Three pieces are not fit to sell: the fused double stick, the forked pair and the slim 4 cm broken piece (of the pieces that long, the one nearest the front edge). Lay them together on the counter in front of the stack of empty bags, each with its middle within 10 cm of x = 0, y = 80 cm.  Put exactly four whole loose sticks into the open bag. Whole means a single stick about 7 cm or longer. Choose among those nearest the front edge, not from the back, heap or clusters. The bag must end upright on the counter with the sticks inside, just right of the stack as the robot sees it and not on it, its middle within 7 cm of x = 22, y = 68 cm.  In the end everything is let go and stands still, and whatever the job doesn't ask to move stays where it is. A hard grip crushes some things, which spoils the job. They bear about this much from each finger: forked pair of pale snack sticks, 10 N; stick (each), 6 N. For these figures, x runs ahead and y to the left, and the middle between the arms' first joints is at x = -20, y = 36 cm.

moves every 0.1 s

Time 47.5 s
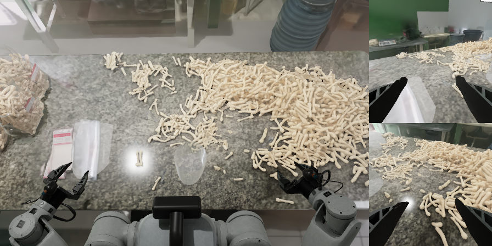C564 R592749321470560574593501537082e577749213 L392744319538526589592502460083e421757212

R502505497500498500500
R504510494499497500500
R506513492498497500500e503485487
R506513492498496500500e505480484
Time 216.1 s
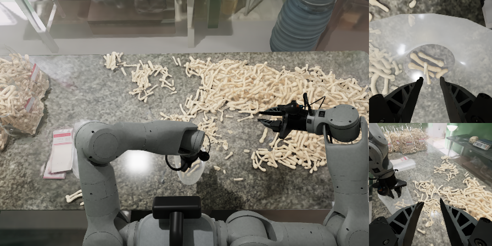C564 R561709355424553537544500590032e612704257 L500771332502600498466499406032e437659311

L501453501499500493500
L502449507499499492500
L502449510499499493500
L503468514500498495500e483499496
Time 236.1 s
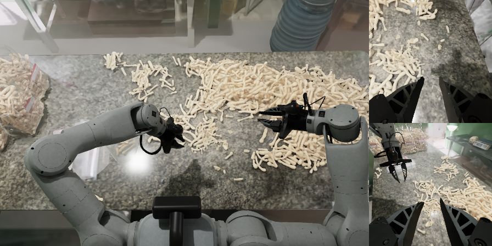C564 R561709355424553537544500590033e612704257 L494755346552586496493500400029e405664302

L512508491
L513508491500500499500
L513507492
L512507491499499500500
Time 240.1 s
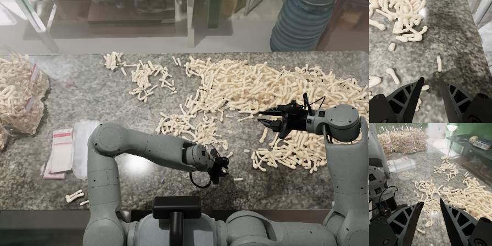C564 R561709355424553537544500590033e612704257 L542783325560580503503501400030e434691324

L511506491
L511505494e506512502
L509504494499500499500e504512502
L508504494
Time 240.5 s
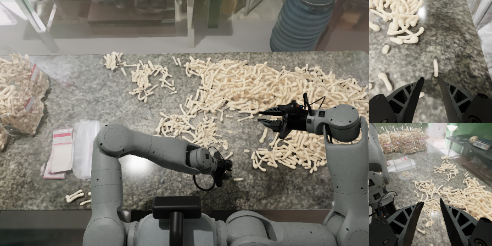C564 R561709355424553537544500590033e612704257 L546785323560580502504500400030e436695325

L508504495
L507503496500499499500
L504502497
L504502495
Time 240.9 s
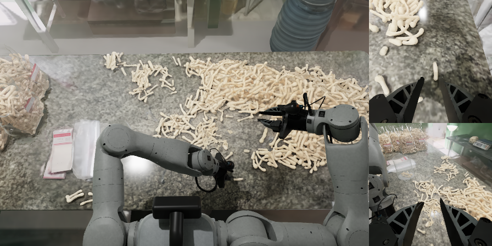C564 R561709355424553537544500590033e612704257 L548787323561579503505501400030e438696325

L505502495
L506502496
L505501497
L505501496
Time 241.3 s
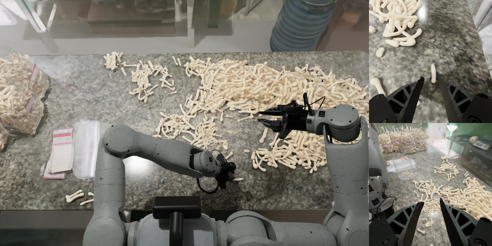C564 R561709355424553537544500590033e612704257 L550788322561579503505501400030e440697325

L504501497
L504502497
L504502497
L504501496
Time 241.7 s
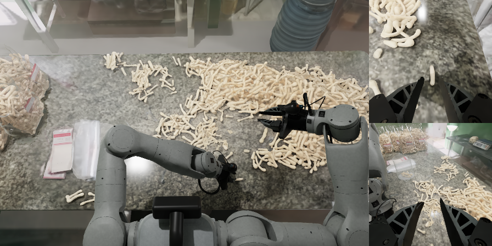C564 R561709355424553537544500590033e612704257 L551788321561579503505501400030e441698325

L504501497
L504501497
L504502497499499499500
L505502497
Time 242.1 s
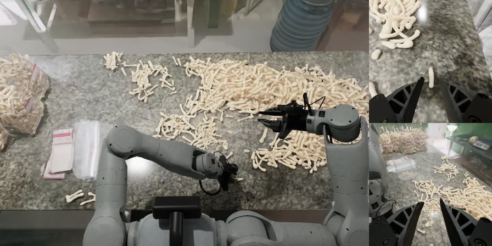C564 R561709355424553537544500590033e612704257 L552789320561579503505500400030e442699325

L504502497
L503500497
L502500498
L501500498
L501499498
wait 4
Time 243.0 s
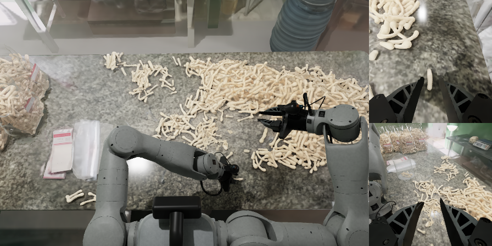C564 R561709355424553537544500590033e612704257 L553789320562579503506500400030e443700325

hold
hold
hold
L502504500500500500487
L504507500500500500487
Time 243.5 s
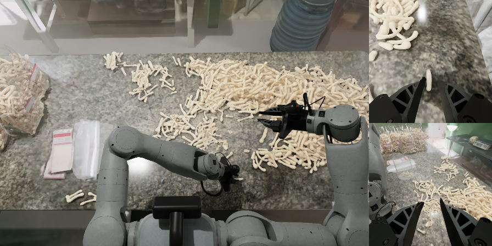C564 R561709355424553537544500590033e612704257 L554790319562579503505499400021e444700325

L505509500500500500493
L504509500
L503507500
L502507501
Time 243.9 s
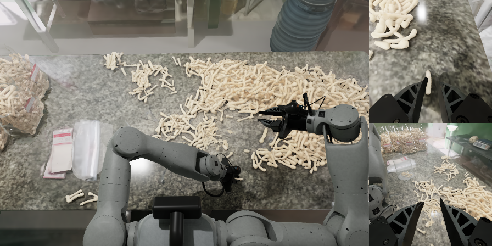C564 R561709355424553537544500590033e612704257 L555793319562579503505500400018e446702325

L502507501
L502507500
L502506500500499500500
L501506500
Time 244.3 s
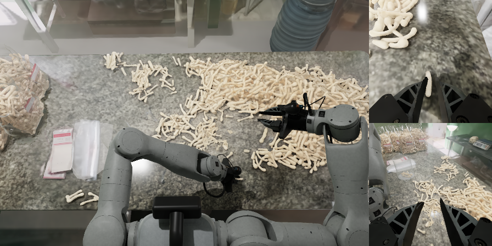C564 R561709355424553537544500590033e612704257 L556795319562579503506500400018e447704325

L500506500
L500506501
L501504501
L501504500
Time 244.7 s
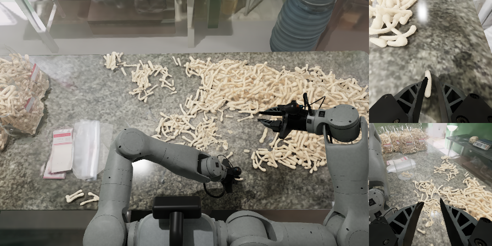C564 R561709355424553537544500590033e612704257 L557796319562579504506499400018e447705325

L500504501
L499505501
L500505501
L500506500
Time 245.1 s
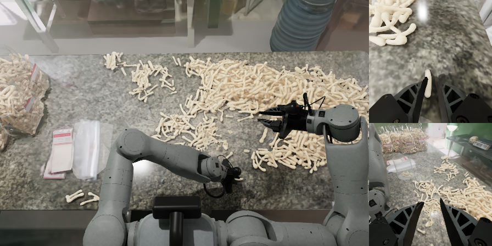C564 R561709355424553537544500590033e612704257 L557798319562579504506500400018e448705325

L500506500
L499506500
L500504501
L500503501500500500491
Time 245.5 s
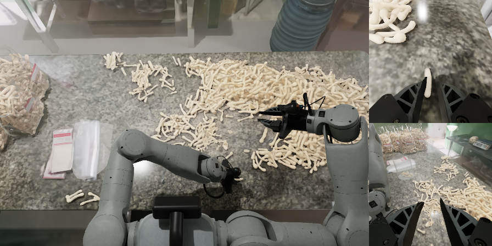C564 R561709355424553537544500590033e612704257 L557799319562579504507500400016e448706325

L500502500501500500491
hold
Le497505500
Le497505500
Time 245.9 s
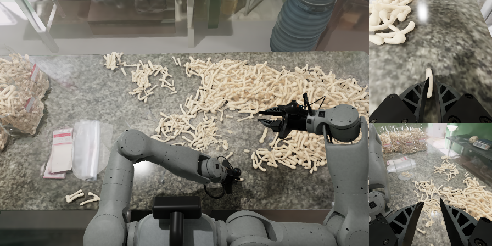C564 R561709355424553537544500590033e612704257 L557799319562578504506500400010e448707325

hold
hold
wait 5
L498488501
L498475501
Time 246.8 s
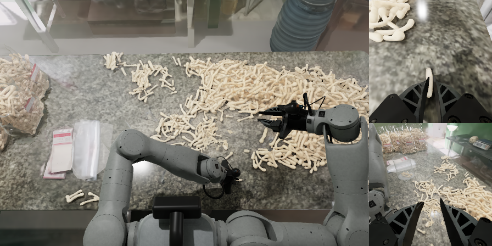C564 R561709355424553537544500590033e612704257 L555798319560580504506500400010e445706325

L487464502500502499500
L472462501500504499500
L462464503501504499500e452479497
L460465503501504498500e448482493
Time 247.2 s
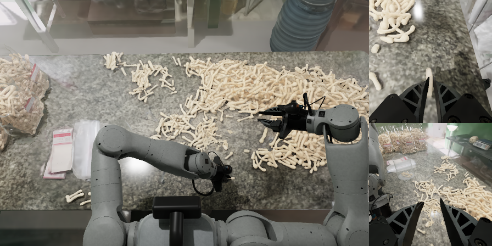C564 R561709355424553537544500590033e612704257 L543785317560580499500499400010e432697324

L459467501500504498500
L459467503501504499500
L459467503502504499500
L458467503502504499500e450485475
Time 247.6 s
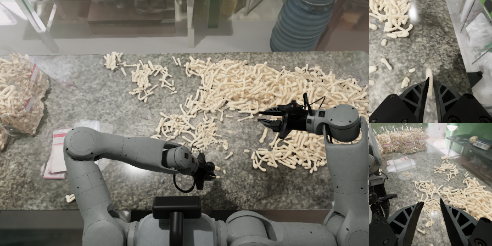C564 R561709355424553537544500590033e612704257 L525773316560580495493499400010e413688317

L459468503501504499500e451490472
L462467503501504498500
L470473504502503498500
L477479504
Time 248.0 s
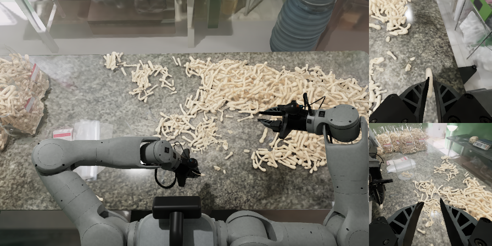C564 R561709355424553537544500590033e612704257 L510763316560579491487499401010e397684307

L489488502
L498494502
L502497501
L502497501
L502497501e499504501
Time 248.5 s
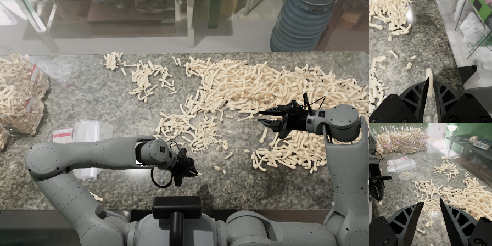C564 R561709355424553537544500590033e612704257 L508761316561579492488500401010e394684304

L502497501
L501498500
hold
hold
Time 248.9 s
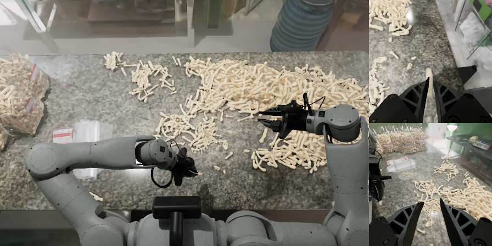C564 R561709355424553537544500590033e612704257 L508760316561579492487500401010e394684304

hold
hold
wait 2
L494502500500501500500
L489504499
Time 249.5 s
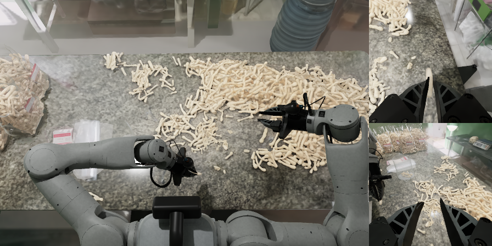C564 R561709355424553537544500590033e612704257 L506761316561579492486500401010e393685303

L486504499
L486503499
L488503500
L488503500
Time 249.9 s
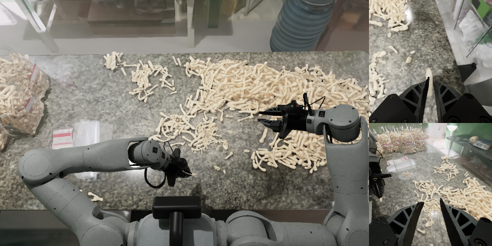C564 R561709355424553537544500590033e612704257 L501763316561579492486500401010e388686299

L487503499
L486503499
L486503499
L487503500e489509488
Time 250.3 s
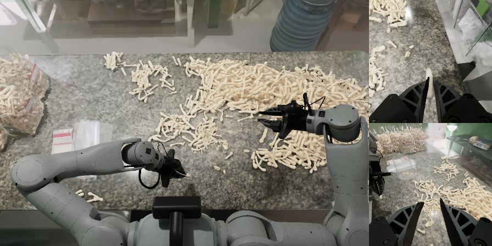C564 R561709355424553537544500590033e612704257 L495764315561579492486501401010e384687294

L487503499e489510488
L487504498
L489504499
L489503499
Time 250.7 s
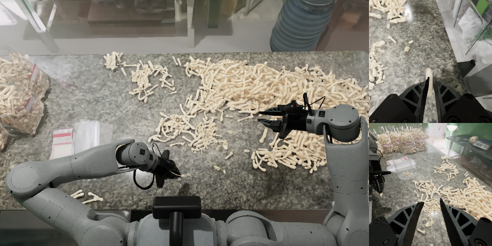C564 R561709355424553537544500590033e612704257 L490766315561579492486500401010e381690289

L487503499
L486503499
L486503499
L487503500
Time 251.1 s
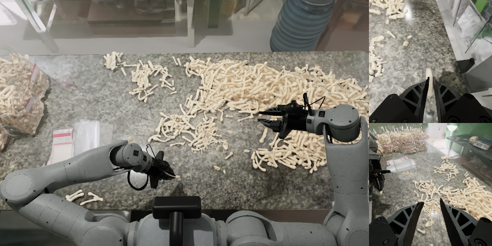C564 R561709355424553537544500590033e612704257 L484767314561579492486500401010e377692284

L487503500
L486503500
L488503500
L488503500
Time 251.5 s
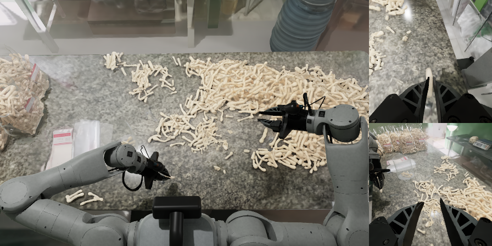C564 R561709355424553537544500590033e612704257 L479769314561579492486500401010e375694278

L487503500
L486503500
L486503501e494511485
L486503501
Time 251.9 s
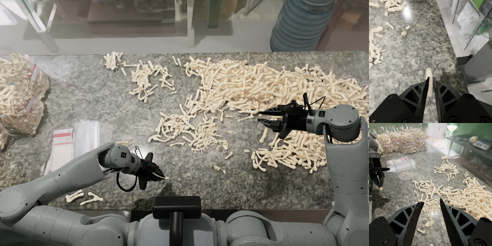C564 R561709355424553537544500590033e612704257 L473770314561579492486501401010e373697272

L487505500
L487504500
L487504499
L487504500
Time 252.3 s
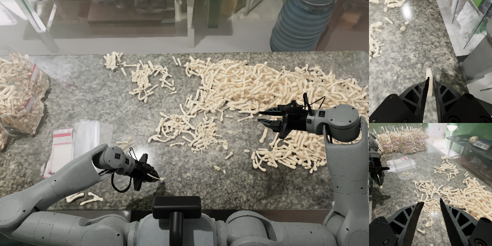C564 R561709355424553537544500590033e612704257 L468772313561579491486500401010e371699267

L487503501
L486503501
L486503500
L486504500
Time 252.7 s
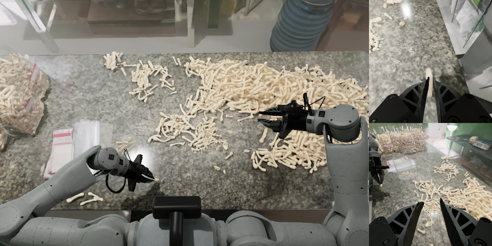C564 R561709355424553537544500590033e612704257 L462773313561579491486500401010e370701262

L486504501
L486504501
L488503500
L488503500
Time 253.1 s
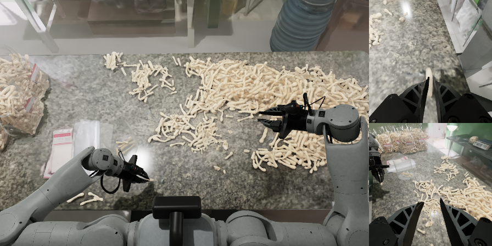C564 R561709355424553537544500590033e612704257 L456775313561579492486500401010e370703257

L487504500
L486505500
L486504499
L486504499
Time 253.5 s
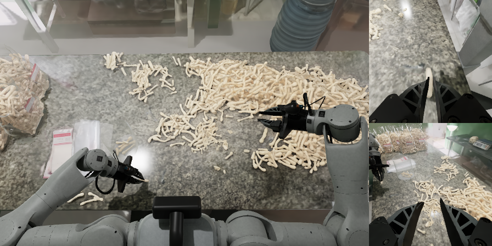C564 R561709355424553537544500590033e612704257 L451776312561579492486500401010e370705253

L486504500
L486504500
L487504499
L487504499
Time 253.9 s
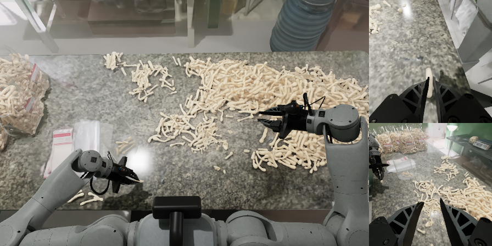C564 R561709355424553537544500590033e612704257 L445778312561579492486500401010e370706250

L486504500e500498496
L486504500e500497496
L486506497
L486505498
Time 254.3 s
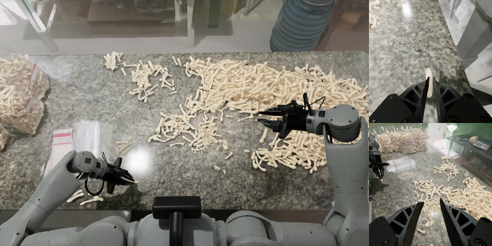C564 R561709355424553537544500590033e612704257 L440779312561579492486500401010e370706247

L486504500
L486504500
L487504500
L487504500
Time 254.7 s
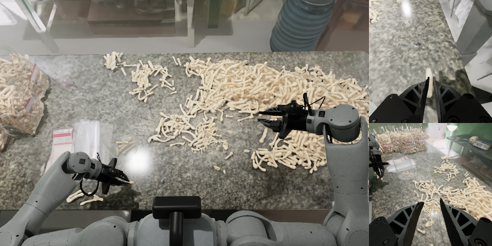C564 R561709355424553537544500590033e612704257 L434781311561579492486501401010e370706245

L486504499
L486505499
L486505499
L486505499
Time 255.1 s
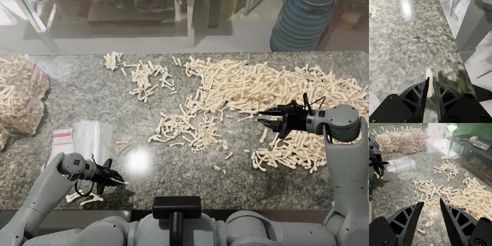C564 R561709355424553537544500590033e612704257 L428782311561579492486501401010e371706244

L486504499
L486504499
L487504499
L487505499e500495502
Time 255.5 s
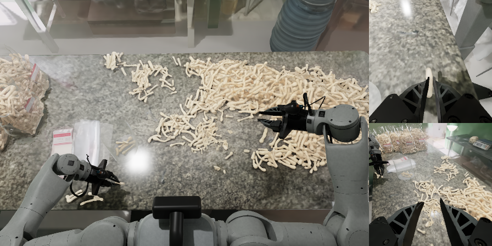C564 R561709355424553537544500590033e612704257 L423784311561579492486501401010e371706243

L486505499e499494502
L487505497
L487504498
L487504500
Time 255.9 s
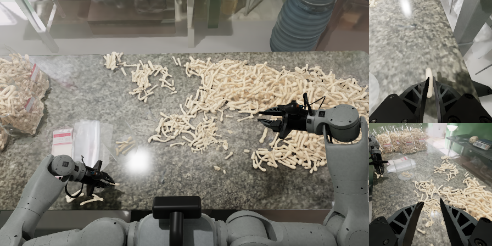C564 R561709355424553537544500590033e612704257 L417786310561579492486501401010e371705243

L487504500
L487504499
L488504499
L488504499
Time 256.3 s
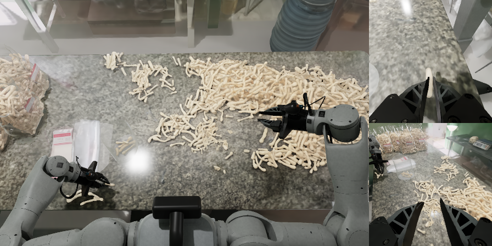C564 R561709355424553537544500590033e612704257 L411787310561579492486501401010e371705243

L488504499
L487504499
L487504499
L487504500e499495507
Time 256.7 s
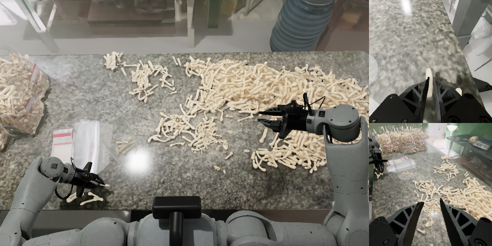C564 R561709355424553537544500590033e612704257 L405789310561579492486501401010e371705243

L488504500e499495508
L488505498
L489504498
L491505500
